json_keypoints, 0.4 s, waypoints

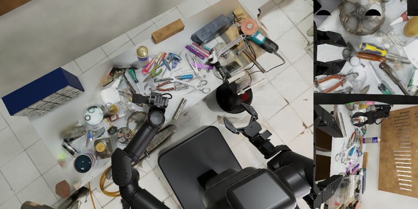R 268 -241 155, 95 13 -28, 15 -99 3, 108. L 498 86 33, 2 0 -100, 77 -64 2, 42. Camera 397 134 1110, 8 -5 -100, -49 -87 0
{"right": {"points": [153.8, -257.3, 188.3, 258.5, -177.9, 153.3, 277.3, -304.3, 156.6]}, "left": {"points": [495.7, 85.4, 153.1, 522.0, 65.9, 33.6, 474.4, 105.4, 32.7]}}

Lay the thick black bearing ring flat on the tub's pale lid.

{"left": {"points": [496.7, 84.8, 131.7, 523.3, 65.2, 12.2, 475.3, 104.9, 11.2]}}
